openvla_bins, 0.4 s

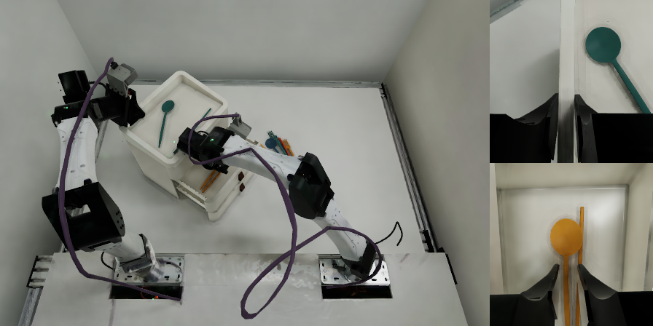R -70 -10 977, 20 -15 97, 82 57 -8, 17. L -307 -151 886, 48 -35 81, 83 48 -28, 16. Camera 964, 2 -50 -87

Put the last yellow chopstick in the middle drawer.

140 104 91 137 108 124 48 128 128 128 128 128 128 0
